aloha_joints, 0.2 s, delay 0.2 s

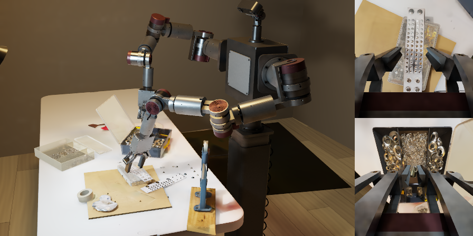R joints 10 78 -20 -60 107 74 4, 424 -187 109, 6 2 -100, 83 -55 4, 15. L joints 14 92 -25 -30 -76 64 29, 560 83 45, 15 -39 -91, -94 -34 -1, 55. Camera 941 1676 870, -32 -88 -34, -94 34 0
[0.237, 1.603, -0.433, -0.515, -1.325, 1.126, 0.499, 0.67, 0.177, 1.367, -0.344, -1.041, 1.871, 1.289, 0.073, 0.18]

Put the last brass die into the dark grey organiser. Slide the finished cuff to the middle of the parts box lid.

[0.178, 1.493, -0.457, -0.740, -1.314, 1.259, 0.365, 0.70, 0.224, 1.166, -0.407, -1.360, 1.880, 1.240, 0.145, 0.00]
